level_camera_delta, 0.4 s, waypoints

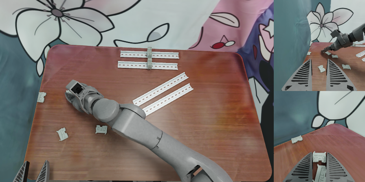R -249 699 237, -62 64 45, 60 1 80, 45. L -280 568 -58, -3 36 93, 100 0 4, 50. Camera 724, 5 95 32, 100 -5 0

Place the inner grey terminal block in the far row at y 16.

R501506499500500499513 L500500500500500500501
